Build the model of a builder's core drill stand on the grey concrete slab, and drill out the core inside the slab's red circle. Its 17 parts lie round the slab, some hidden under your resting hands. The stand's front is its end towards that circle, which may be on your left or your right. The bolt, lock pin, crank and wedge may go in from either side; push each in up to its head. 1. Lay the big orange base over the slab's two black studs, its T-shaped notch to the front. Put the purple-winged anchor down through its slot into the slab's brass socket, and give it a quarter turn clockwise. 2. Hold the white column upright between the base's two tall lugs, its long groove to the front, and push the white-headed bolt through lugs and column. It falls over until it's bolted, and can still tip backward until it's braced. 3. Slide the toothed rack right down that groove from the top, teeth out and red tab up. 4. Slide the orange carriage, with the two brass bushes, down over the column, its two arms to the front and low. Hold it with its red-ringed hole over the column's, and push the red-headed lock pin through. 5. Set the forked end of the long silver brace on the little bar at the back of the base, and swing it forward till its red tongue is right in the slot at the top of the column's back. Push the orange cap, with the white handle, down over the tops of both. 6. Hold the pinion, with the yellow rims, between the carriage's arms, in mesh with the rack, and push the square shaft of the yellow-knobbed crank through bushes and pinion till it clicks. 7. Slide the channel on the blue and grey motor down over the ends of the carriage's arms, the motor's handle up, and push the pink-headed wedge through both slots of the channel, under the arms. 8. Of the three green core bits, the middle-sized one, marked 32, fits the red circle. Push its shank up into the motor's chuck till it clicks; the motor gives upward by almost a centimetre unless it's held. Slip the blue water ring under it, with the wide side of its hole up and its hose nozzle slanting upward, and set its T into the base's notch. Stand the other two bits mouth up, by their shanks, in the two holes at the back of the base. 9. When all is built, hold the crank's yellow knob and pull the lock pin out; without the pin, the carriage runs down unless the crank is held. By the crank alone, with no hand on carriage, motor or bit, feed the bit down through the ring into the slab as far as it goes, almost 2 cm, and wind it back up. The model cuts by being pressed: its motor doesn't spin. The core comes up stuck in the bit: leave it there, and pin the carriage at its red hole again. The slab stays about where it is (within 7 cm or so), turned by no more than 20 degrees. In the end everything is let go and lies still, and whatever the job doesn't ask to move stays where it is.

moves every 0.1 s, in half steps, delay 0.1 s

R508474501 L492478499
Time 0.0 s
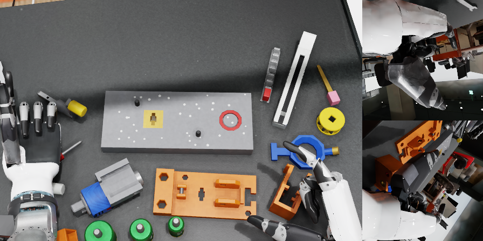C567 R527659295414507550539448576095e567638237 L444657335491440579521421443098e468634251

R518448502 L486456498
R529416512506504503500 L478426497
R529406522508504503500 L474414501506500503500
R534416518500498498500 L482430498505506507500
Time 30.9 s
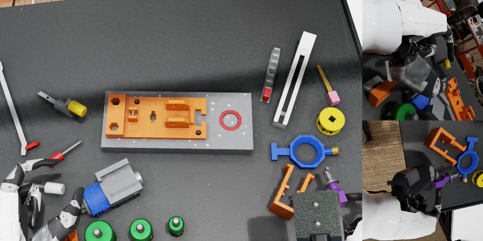C567 R554675300485574566597499523011e562639223 L461668303565520573569522432043e456638218

hold
hold
hold
hold
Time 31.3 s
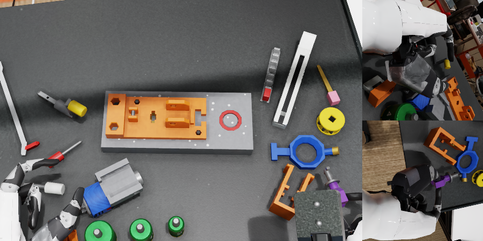C567 R554674300485574566597499522011e562638223 L461668303565520573569522432043e456638218

R492488503508492499494
R485474506516484498494
R468460516523474497494
R455452522526468499494
R446452525524462499494
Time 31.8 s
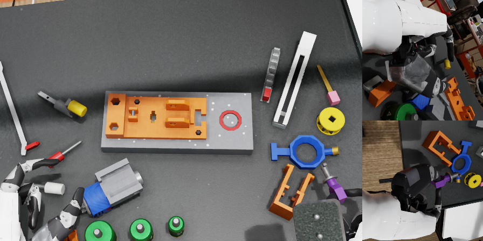C567 R550669301478567571594495533011e567636222 L461668303565520573569522432043e456638218

R442452527525458497494
R440456527525456497494
R440458527525456497494
R442462527523456497494
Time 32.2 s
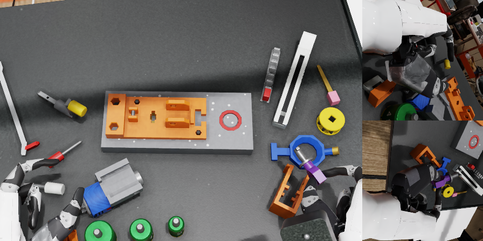C567 R541662304461558571583487555011e574633225 L461668303565520573569522432043e456638218

R446466527523458497494
R448470526521458495494
R450472526523456493494
R452476526523456491494
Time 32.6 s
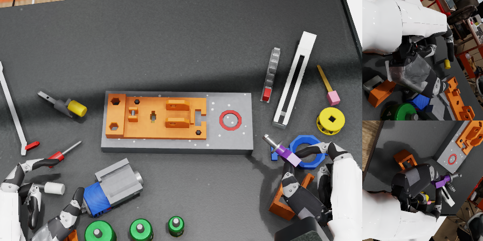C567 R531657307445552566566478572011e579630230 L461668303565520573569522432043e456638218

R455478524523458491494
R455478524523458491494
R457480523524458489494
R459482523524458487494
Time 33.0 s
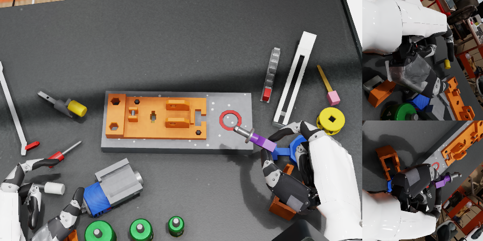C567 R523654309432547556545466583011e581627237 L461668303565520573569522432043e456638218

R461486523522458487494
R463488523524460485494
R465490522524462483494
R467490522525462481494
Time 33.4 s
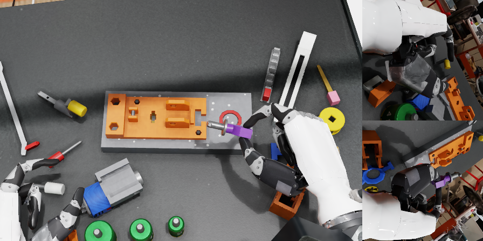C567 R515653311422546543518451585011e581626245 L461668303565520573569522432043e456638218

R469492522525462479494
R473494523525464477494
R475496523525466477494
R473496523525468475494
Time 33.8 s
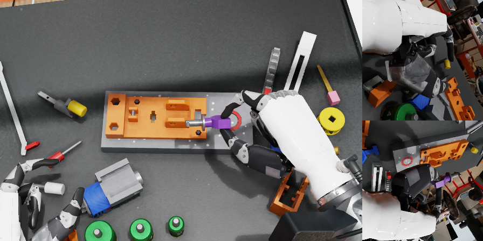C567 R510653313420550533495440579011e578625252 L461668303565520573569522432043e456638218

R475496525525470475494
R477498525526472473494
R479498526524474471494
R481498526526476471494
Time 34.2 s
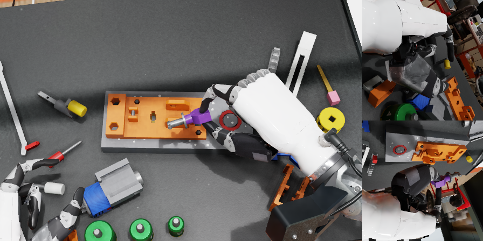C567 R505655315423558525470432566011e574623260 L461668303565520573569522432043e456638218

R483498526526476471494
R483498526526478469494
R484496528526480469494
R484496528528484467494
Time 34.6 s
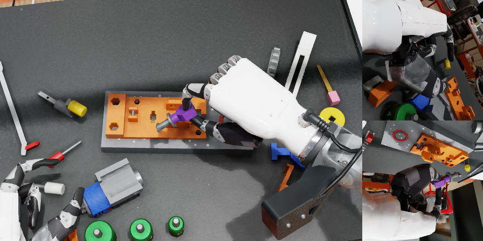C567 R501657317431568522447431549011e569620267 L461668303565520573569522432043e456638218

R482498528528484467494
R484498530529488465494
R484496532529488465494
R488496533531492466494
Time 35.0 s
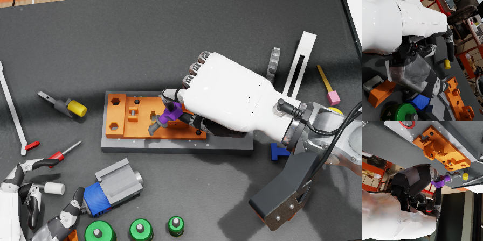C567 R498660318443578525428438532011e566617272 L461668303565520573569522432043e456638218

R484492532531492466494
R484492532531494466494
R484490532531494466494
R486492532533496466494
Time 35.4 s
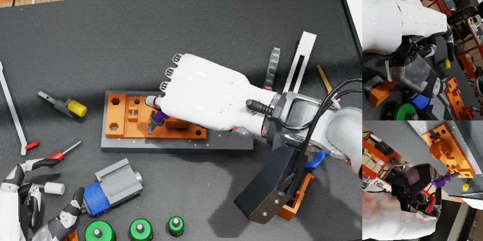C567 R496663320459585534414452516011e563615274 L461668303565520573569522432043e456638218

R486492532533498466494
R486490530533500466494
R488488531530502468494
R490488531530504470494
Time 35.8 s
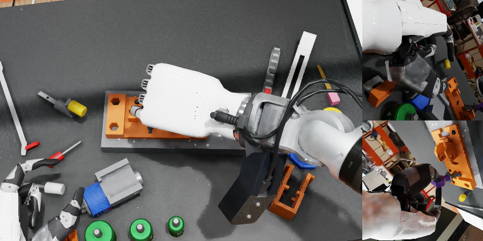C567 R494667322478585547404473505011e559613276 L461668303565520573569522432043e456638218

R490488531528504471494
R492488531528506471494
R494488531528506473494
R496488530525506481494
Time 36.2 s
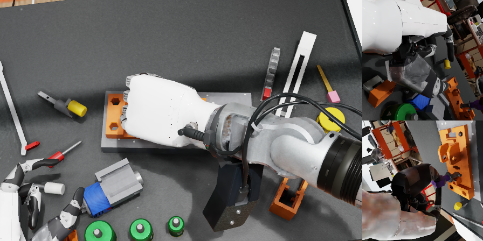C567 R493670323492582557401488502011e556613277 L461668303565520573569522432043e456638218

R496488530520506486494
R498488530517508490494
R498488530517508492494e482508500
R502484533515508494494
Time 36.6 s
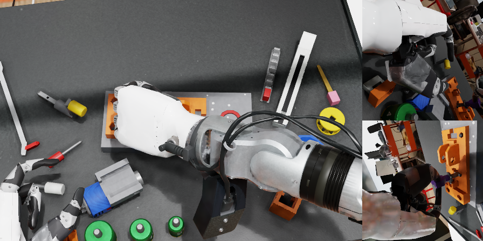C567 R492672323499578563400497502011e553615277 L461668303565520573569522432043e456638218

R502478533512508500494
R504476531508506501494
R503476527506506503494
R503476527506506503494
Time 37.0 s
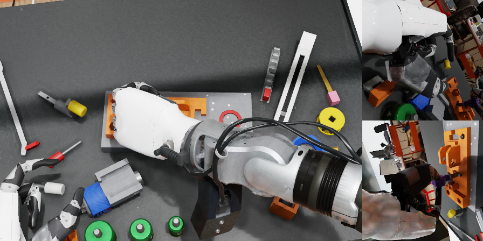C567 R493673324501576565400499502011e552616277 L461668303565520573569522432043e456638218

R501474524505506505494
R501480520506504503494
R500484514
R501490510
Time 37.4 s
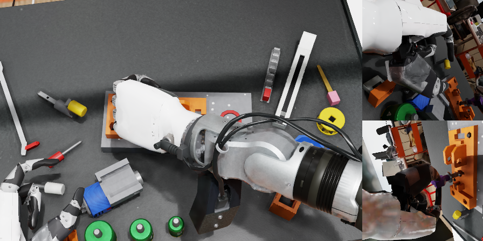C567 R493670326501575566400498504011e552615277 L461668303565520573569522432043e456638218

R499494504
hold
hold
hold
